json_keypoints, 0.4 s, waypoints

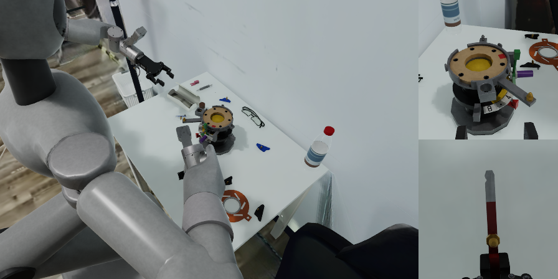R 267 -154 89, 15 40 -90, 94 -33 1, 8. L 397 172 246, 28 -91 -31, -96 -30 -1, 50. Camera 21 -565 878, 39 49 -78, 78 -63 0
{"right": {"points": [248.7, -202.4, 197.3, 253.6, -149.5, 88.8, 279.7, -158.7, 89.0]}, "left": {"points": [363.3, 280.7, 283.2, 363.9, 161.4, 246.1, 430.6, 182.1, 246.5]}}

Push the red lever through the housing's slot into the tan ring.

{"right": {"points": [303.1, -156.7, 243.4, 326.6, -105.9, 136.8, 341.8, -118.7, 135.9]}, "left": {"points": [363.2, 280.7, 283.3, 363.7, 161.3, 246.1, 430.8, 182.1, 246.5]}}
